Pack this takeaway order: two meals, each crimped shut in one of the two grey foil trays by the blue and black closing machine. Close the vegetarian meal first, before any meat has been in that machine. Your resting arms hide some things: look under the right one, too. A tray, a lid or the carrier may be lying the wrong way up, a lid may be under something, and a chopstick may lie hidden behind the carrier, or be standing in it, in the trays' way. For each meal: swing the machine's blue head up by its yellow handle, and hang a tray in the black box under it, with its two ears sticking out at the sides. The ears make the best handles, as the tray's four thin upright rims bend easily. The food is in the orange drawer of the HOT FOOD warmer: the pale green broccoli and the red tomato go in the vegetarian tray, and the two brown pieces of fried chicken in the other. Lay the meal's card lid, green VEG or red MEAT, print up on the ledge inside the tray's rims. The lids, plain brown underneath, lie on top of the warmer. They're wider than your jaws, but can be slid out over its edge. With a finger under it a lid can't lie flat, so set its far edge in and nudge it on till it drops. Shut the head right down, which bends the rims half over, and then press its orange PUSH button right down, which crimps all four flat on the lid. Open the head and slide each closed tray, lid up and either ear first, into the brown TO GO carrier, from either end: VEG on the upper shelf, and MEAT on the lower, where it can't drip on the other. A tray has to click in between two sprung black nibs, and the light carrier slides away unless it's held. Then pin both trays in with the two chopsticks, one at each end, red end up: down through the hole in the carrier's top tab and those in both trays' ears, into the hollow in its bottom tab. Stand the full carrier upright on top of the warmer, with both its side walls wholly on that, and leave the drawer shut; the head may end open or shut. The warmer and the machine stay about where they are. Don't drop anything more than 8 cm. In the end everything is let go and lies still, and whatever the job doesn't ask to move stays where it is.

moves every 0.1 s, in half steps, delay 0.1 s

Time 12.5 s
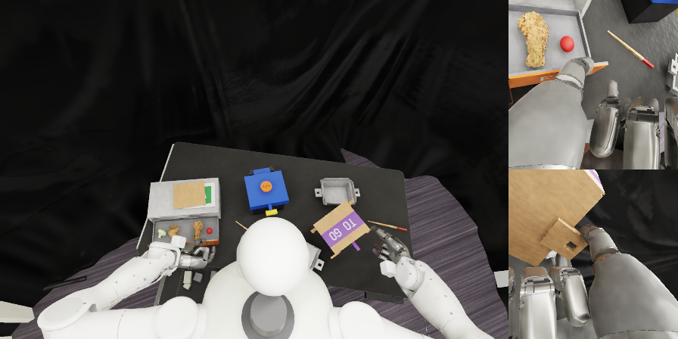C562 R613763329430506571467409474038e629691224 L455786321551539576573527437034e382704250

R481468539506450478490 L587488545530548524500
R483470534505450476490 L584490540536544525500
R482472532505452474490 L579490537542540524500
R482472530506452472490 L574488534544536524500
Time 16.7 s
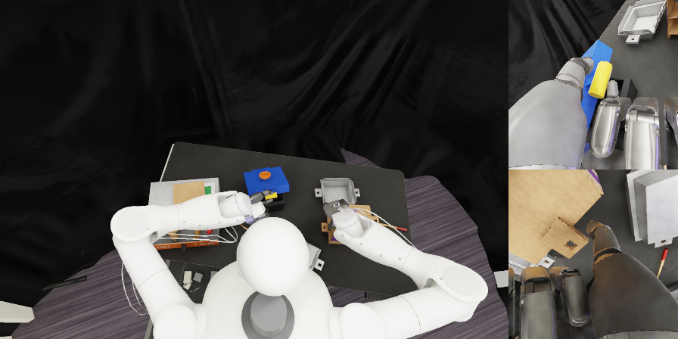C562 R578777343518598499495499400055e629698267 L515753362584516551500595470035e413694307

L482426569492480483500
L481432574490482484500
L480442580490480484500
L483448583492480481500e520478508
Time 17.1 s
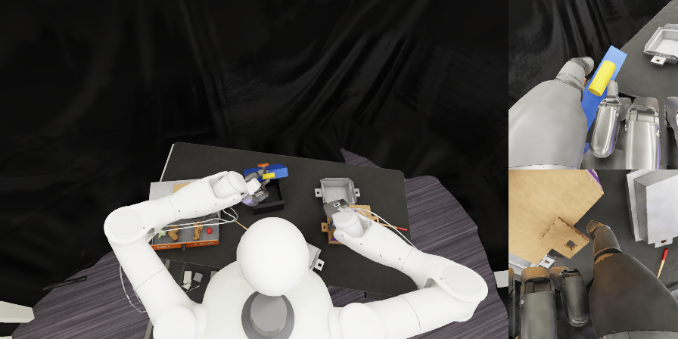C562 R578777343518598499495499400055e629698267 L511739376578510561515593465035e413691306

L482460588492482481500e525480513
L480466592492482483500
L480480592490482484500
L480488590490482484500
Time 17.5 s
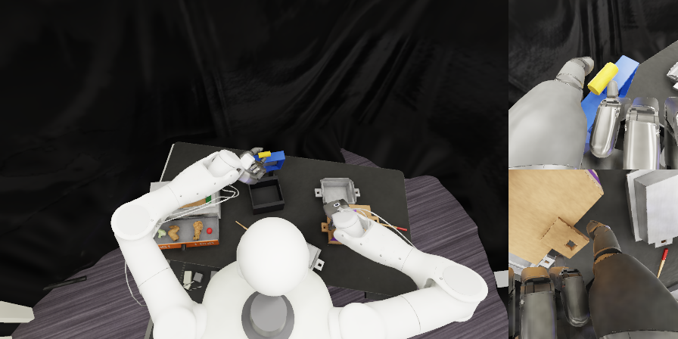C562 R578777343518598499495499400055e629698267 L506731398568504573534586463035e419689310

L486496568493486487500
L491502547494490491500
L498502521497496495500
L501500504
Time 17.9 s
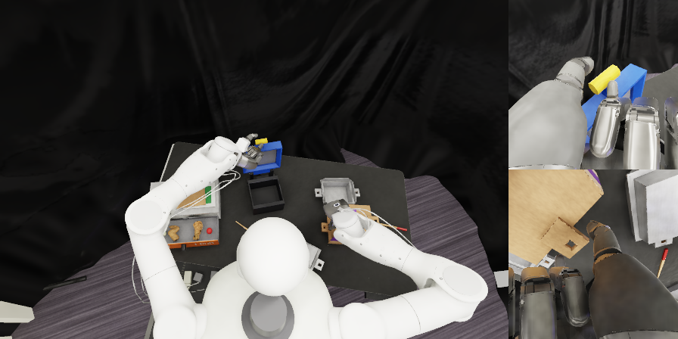C562 R578777343518598499495499400055e629698267 L504730408563503578543582463035e424691313

Le504490499
Le504490499
hold
hold
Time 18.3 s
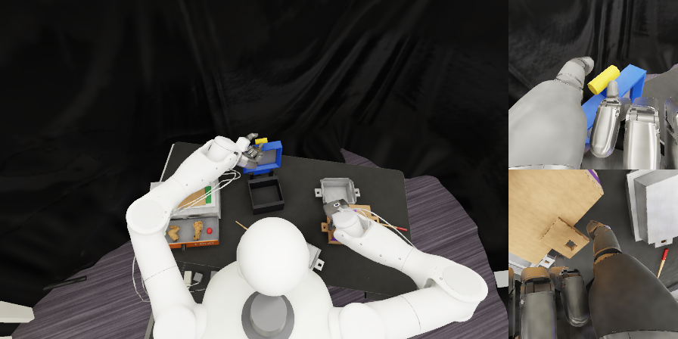C562 R578777343518598499495499400055e629698267 L504730409563502578543582463035e424690313

hold
R498486500 L495500485
R496470501 L487498468
R494464501 L473498461502502502521
R494466501 L465498458507504503521
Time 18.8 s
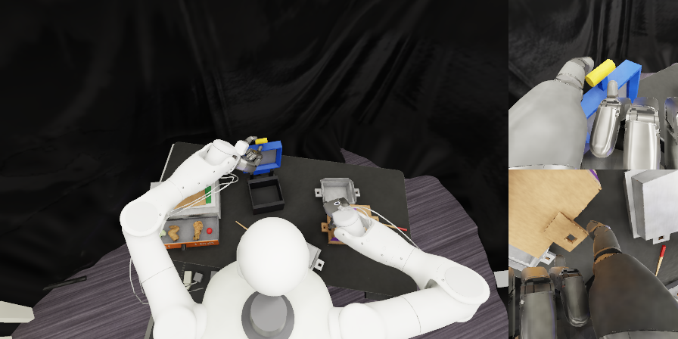C562 R578773343518598498495499400055e629697266 L502730404564502577543582462039e420689311

R496482501 L465508450522514510511
R498496500 L469518441534526515500
R500500498 L483532436541532520500
L495542436547534521500
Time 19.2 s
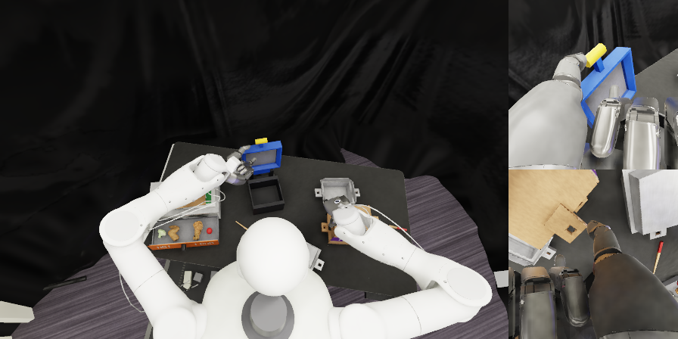C562 R577770343518598499495500400055e629697266 L496734390577493564528593477054e408690303

L505548438549536520500
L510552441548536523500
L515552444548536523500
L517552445547536521500
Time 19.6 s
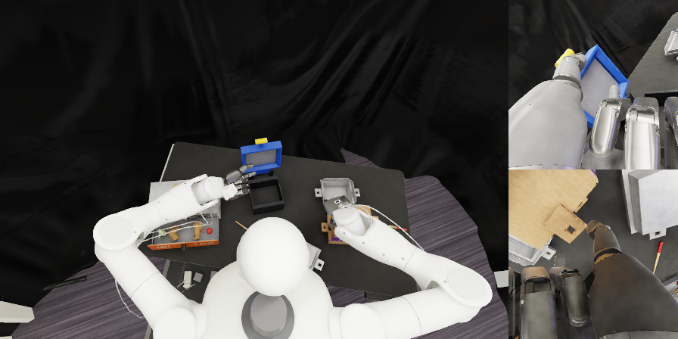C562 R577770343518598499495500400055e629697265 L498745377592488537509599508054e405692300

L520552447547536521500
L520552449548536523500
L520552449548538523500
L518550449547538521500
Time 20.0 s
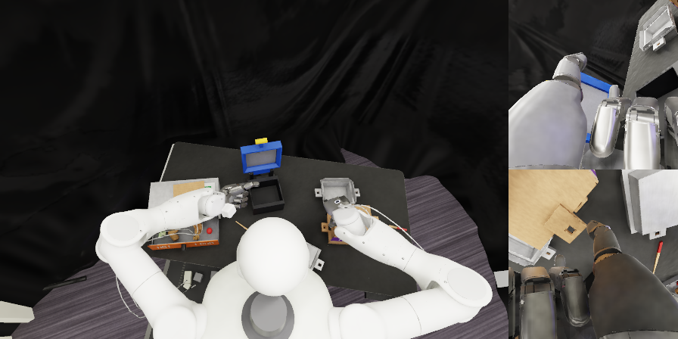C562 R577770343518598499495500400055e629697265 L502755368599495510501593538054e406693302

L518548449547536521500
L520550449549536520500
L518550449550538522500
L518550449548538523500
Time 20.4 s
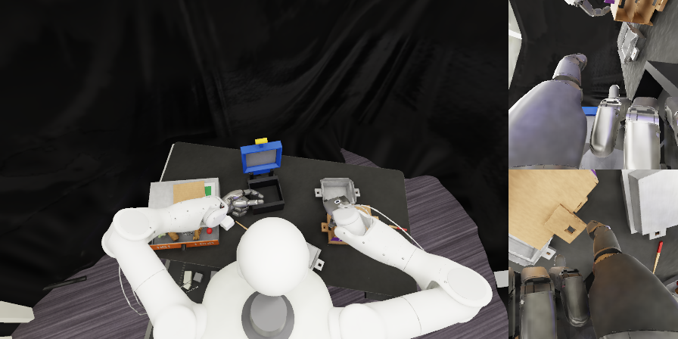C562 R577770343518598499495500400055e629697265 L506766357598513483502573569054e411695306

L520550449547536521500
L522552446547536521500
L522554446550538522500e528512517
L523554446550538522500e530514516
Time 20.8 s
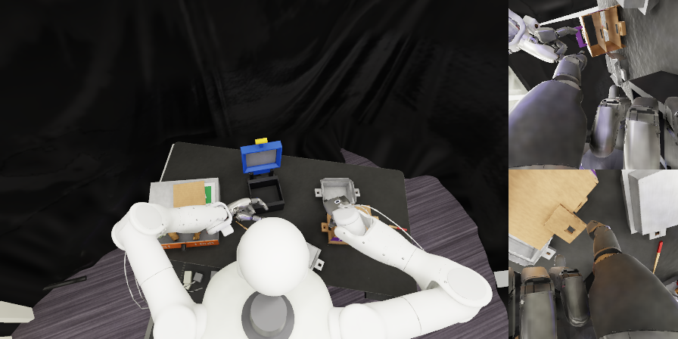C562 R577770343518598499495500400055e629697265 L510777346586538467514545588054e418695310

L525558446547536521500
L527562443547538521500
L534562446545536519500
L539564451543534520500
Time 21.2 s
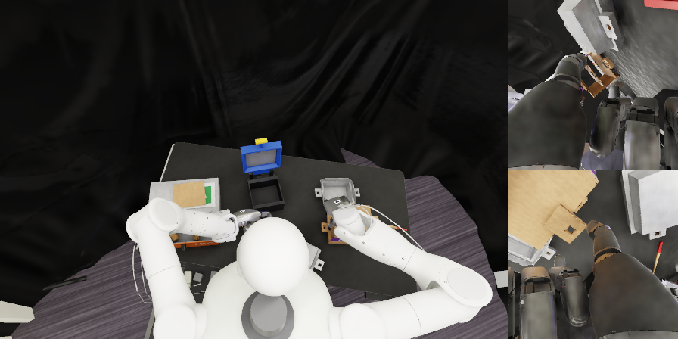C562 R577770343518598499495500400055e629697265 L515789334568564464535515592054e428697315

L533552464531524514500
L526538476520516508500
L514520487509508504500
L505504495e498506498
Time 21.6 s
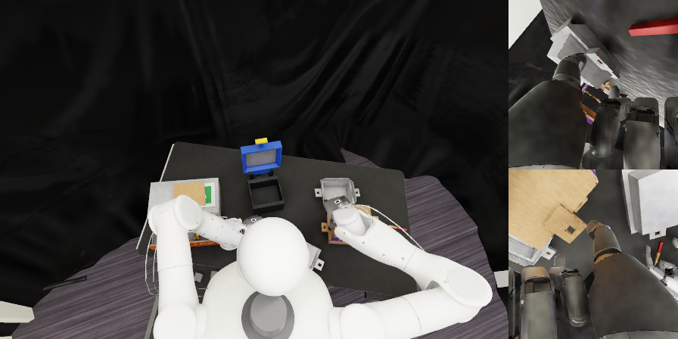C562 R577770343518598499495500400055e629697265 L522800327556577468549501587054e440699319

Le489506498
hold
hold
hold
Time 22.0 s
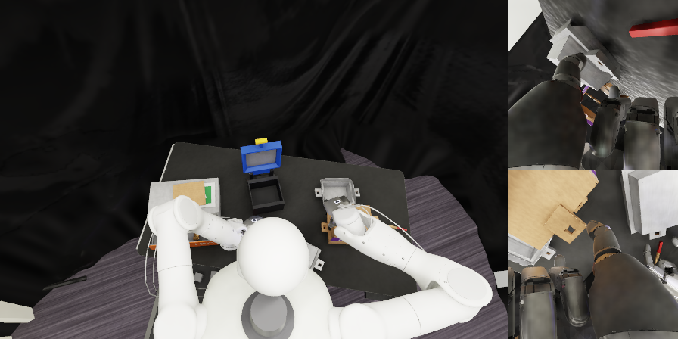C562 R577770343518598499495500400055e629697265 L521799328556577468549500587054e440701319

L509514494
L518526490
L522528489
L522526489
L513514493502500500460
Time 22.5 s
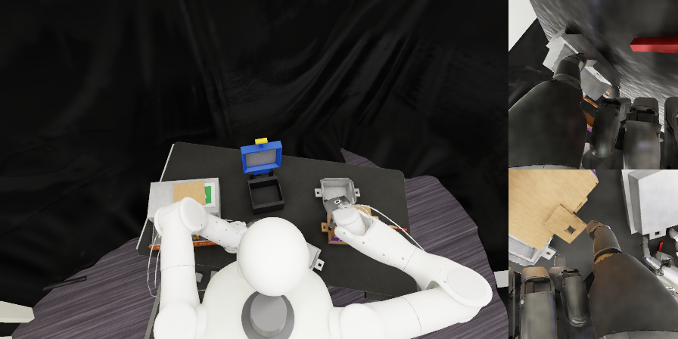C562 R577770343518598499495500400055e629697265 L525805326556577468549501587054e443705319

L504504497502500500460e491510498
L500500500500500500466e487508499
L498500500498500500466
L500500500500500500466
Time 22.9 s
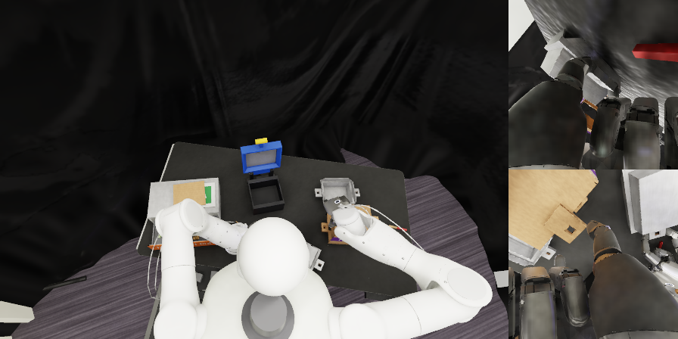C562 R577770343518598499495500400055e629697265 L526806325556577468549500587037e443707319

hold
hold
L500486500
L500470500
L498452502
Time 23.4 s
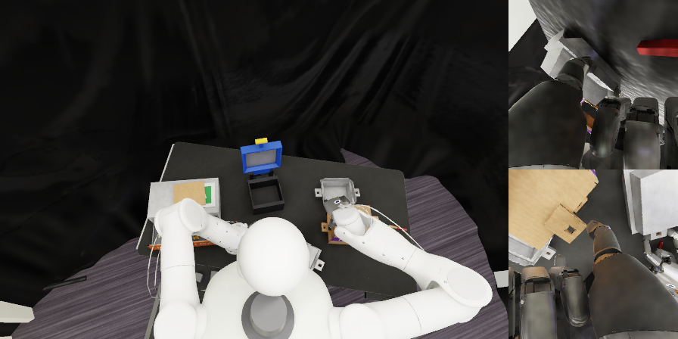C562 R577770343518598499495500400055e629697265 L526803325556577468549500587037e441704319

L500440502
L501432504483498497490e457462491
L499426504466498495490e444472485
R500494502505492503500 L498428509453496491490
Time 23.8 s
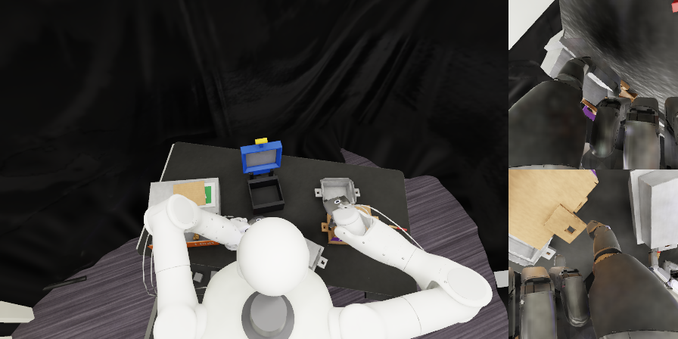C562 R577770343518598499495500400055e630697265 L526791325557573462549508587037e436697318

R502490502511484506500 L500434510445494489490
R505472505519470510500 L499446513441494490490
R508454507523460514500 L499456513441496490490
R512438508528454515500 L500462510441496490490
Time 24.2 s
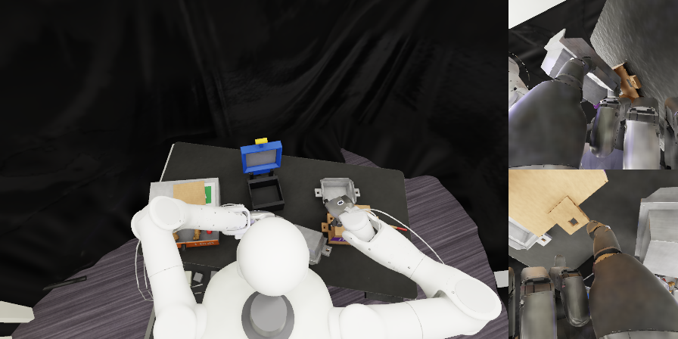C562 R577765344511599512512510401055e631696257 L526778327563548438547540579037e429696315

R512428508530450516500 L500464510439494490490
R511420502534452515500 L500466510438494488490
R506418499538454517500 L500468510440494488490
R495414497542456516500 L500468508441496490490
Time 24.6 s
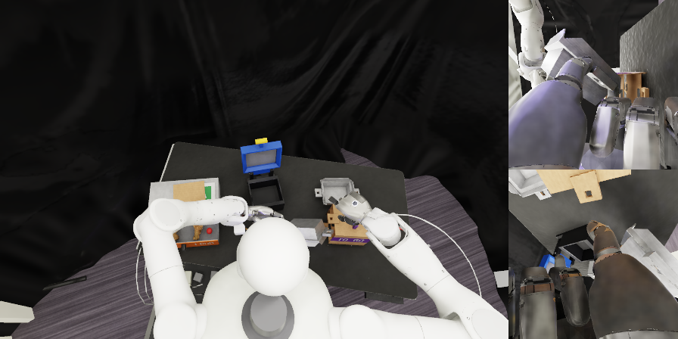C562 R579747344487592538547539421055e632694241 L526770329568506427549570551037e428702315

R489410496546460513500 L500468508439496490490
R478416503546462513500 L500466510439496490490e500528498
R471422506544462513500 L500466510441496490490e500526498
R462452516535468511500 L498466511441494490490
